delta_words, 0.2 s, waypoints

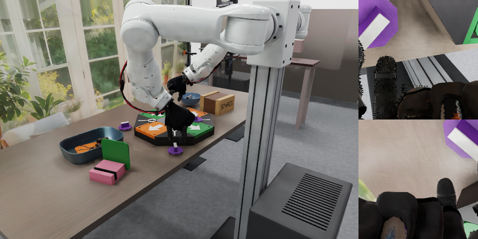R -27 477 1461, 0 100 -1, 100 0 1, 34, tips -13 -133 195, 1 -163 191, 0 -131 118, 8 -123 102, 20 -127 101. L -14 483 968, -24 97 -1, 97 24 3, 23, tips -27 144 189, -12 165 182, -19 132 96, -3 134 89, 8 132 78. Camera 550, 0 38 92, 100 0 0

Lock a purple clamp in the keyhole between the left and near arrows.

R down 6 away 1 tipaway 1 ccw 1 open 3t500500500i500501500r500500500l500500500 L right 0 tipaway 0 open 3t501501500i500500500m500500500
